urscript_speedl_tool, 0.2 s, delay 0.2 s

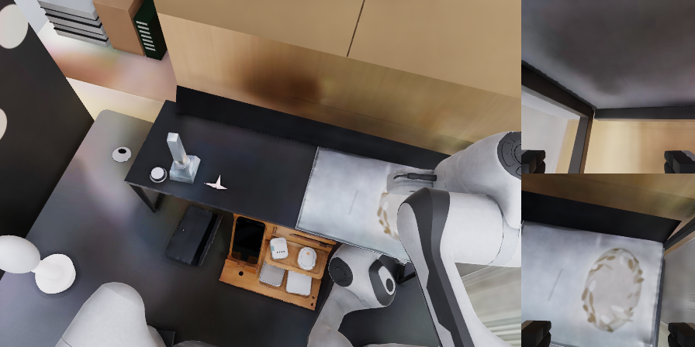R 344 700 296, 2 97 23, 100 0 -10, 78. L 385 1069 362, 64 45 62, -73 11 68, 78. Camera 1133, 1 90 43, 100 -1 0

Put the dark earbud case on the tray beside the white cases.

speedl(in_tool([0.000, 0.000, 0.000, 0.00, 0.00, 0.00]), a=5) # right
rq_move(0) # right
speedl(in_tool([0.005, -0.165, 0.123, 0.63, 0.18, 0.19]), a=5) # left
rq_move(0) # left
